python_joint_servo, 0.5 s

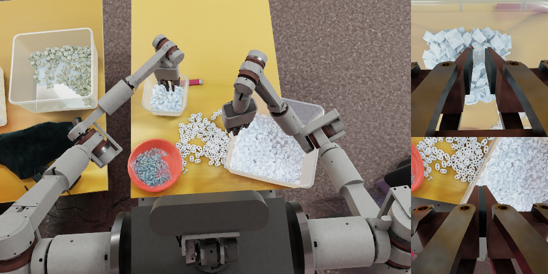R joints 149 -96 -122 -98 46 145 50, 339 -97 268, 0 0 -100, 21 -98 0, 0. L joints -132 -98 143 -60 -28 94 -41, 593 112 67, 0 0 -100, -13 -99 0, 14. Camera 4 3 1302, 30 -1 -95, -6 -100 -1
right.servo_j([2.598, -1.673, -2.136, -1.703, 0.794, 2.524, 0.875])
right.gripper.move(0.000)
left.servo_j([-2.303, -1.712, 2.490, -1.054, -0.485, 1.634, -0.723])
left.gripper.move(0.014)

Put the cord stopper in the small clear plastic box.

right.servo_j([2.596, -1.677, -2.141, -1.704, 0.792, 2.523, 0.877])
left.gripper.move(0.026)
